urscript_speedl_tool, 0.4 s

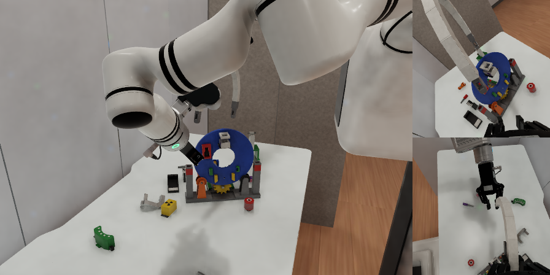R 54 112 785, -24 91 -35, -87 -4 49, 16. L -31 288 638, 19 59 78, 68 49 -54, 25. Camera 515, 0 37 93, 100 0 0

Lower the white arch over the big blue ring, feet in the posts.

speedl(in_tool([-0.044, 0.007, 0.016, -0.14, -0.21, 0.69]), a=5) # right
rq_move(255) # right
speedl(in_tool([0.000, 0.000, 0.000, 0.00, 0.00, 0.00]), a=5) # left
rq_move(156) # left
